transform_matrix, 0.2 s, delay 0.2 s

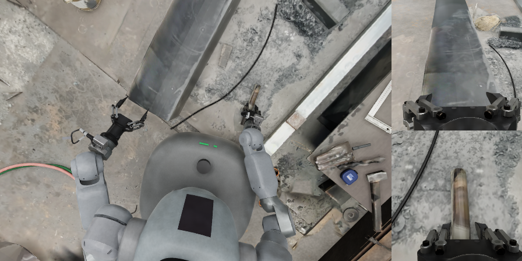R 412 -159 -215, 49 0 -87, -9 -99 -6, 40. L 303 320 160, 76 -21 -61, -28 -96 -1, 93. Camera 410 41 1101, -16 4 -99, 25 -96 -8
right matrix: 0.869 -0.092 0.486 0.412 -0.108 -0.994 0.005 -0.159 0.483 -0.057 -0.874 -0.215; gripper: 0.040
left matrix: 0.588 -0.277 0.760 0.303 -0.176 -0.961 -0.214 0.320 0.789 -0.008 -0.614 0.160; gripper: 0.093

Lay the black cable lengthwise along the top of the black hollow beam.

right matrix: 0.867 -0.092 0.489 0.412 -0.108 -0.994 0.004 -0.157 0.486 -0.056 -0.872 -0.213; gripper: 0.058
left matrix: 0.608 -0.322 0.726 0.320 -0.212 -0.947 -0.243 0.266 0.766 -0.006 -0.643 0.148; gripper: 0.083
